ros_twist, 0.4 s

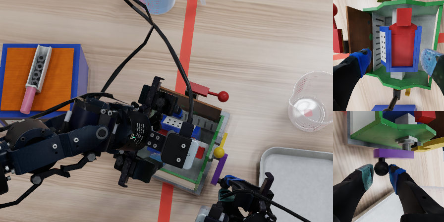R 239 -95 50, 70 43 -57, 69 -19 70, 19. L 290 5 113, 24 -49 -84, -90 21 -38, 64. Camera 57 -20 913, 33 4 -94, 13 -99 0

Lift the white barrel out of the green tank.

right_twist: {linear: {x: 0.000, y: 0.000, z: 0.000}, angular: {x: 0.00, y: 0.00, z: 0.00}}
right_gripper: {position: 0.016}
left_twist: {linear: {x: 0.005, y: -0.013, z: -0.040}, angular: {x: -0.01, y: 0.00, z: 0.01}}
left_gripper: {position: 0.064}
